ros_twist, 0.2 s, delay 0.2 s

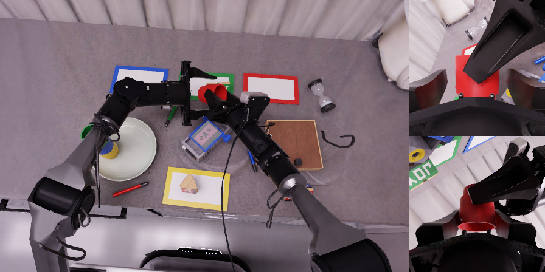R 497 -44 160, 80 58 -16, -39 70 59, 54. L 503 -30 151, 25 -90 -35, -86 -5 -50, 79. Camera 152 -26 762, 35 1 -94, 5 -100 1

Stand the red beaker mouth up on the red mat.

right_twist: {linear: {x: 0.037, y: -0.058, z: -0.051}, angular: {x: -0.35, y: 0.18, z: -0.29}}
right_gripper: {position: 0.013}
left_twist: {linear: {x: -0.049, y: 0.073, z: 0.008}, angular: {x: 0.02, y: 0.01, z: -0.08}}
left_gripper: {position: 0.080}
